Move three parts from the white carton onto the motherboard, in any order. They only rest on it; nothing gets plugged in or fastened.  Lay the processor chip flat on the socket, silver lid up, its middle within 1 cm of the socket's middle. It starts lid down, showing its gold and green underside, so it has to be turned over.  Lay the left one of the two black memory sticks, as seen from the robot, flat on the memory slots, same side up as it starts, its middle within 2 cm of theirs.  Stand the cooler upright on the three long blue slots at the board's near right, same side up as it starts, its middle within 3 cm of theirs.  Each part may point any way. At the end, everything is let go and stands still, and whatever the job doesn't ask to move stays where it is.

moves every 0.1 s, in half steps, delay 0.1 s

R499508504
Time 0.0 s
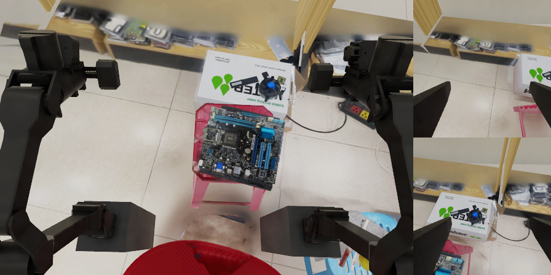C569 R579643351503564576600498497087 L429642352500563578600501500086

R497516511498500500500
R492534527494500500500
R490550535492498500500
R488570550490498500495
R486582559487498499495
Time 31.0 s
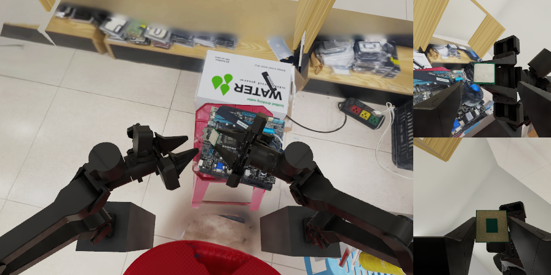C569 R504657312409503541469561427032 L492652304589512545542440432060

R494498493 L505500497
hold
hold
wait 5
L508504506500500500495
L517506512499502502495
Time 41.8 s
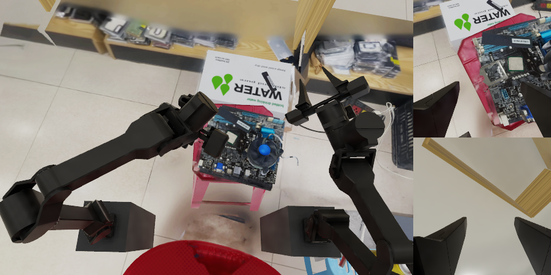C569 R565644350468498595424561476053 L496673324528583548587499451067

done
